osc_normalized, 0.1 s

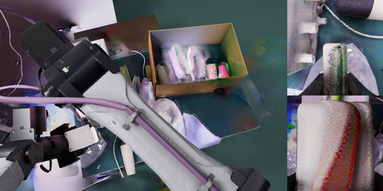R 341 149 214, 37 21 -91, 42 -91 -4, 70. L 227 195 53, 28 -39 -88, -89 -44 -9, 27. Camera 149 -4 660, 36 6 -93, 7 -100 -3

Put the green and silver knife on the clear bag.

[-0.002, 0.002, 0.000, -0.003, -0.003, 0.000, 0.35, 0.000, 0.003, 0.001, 0.000, 0.000, 0.000, 1.00]
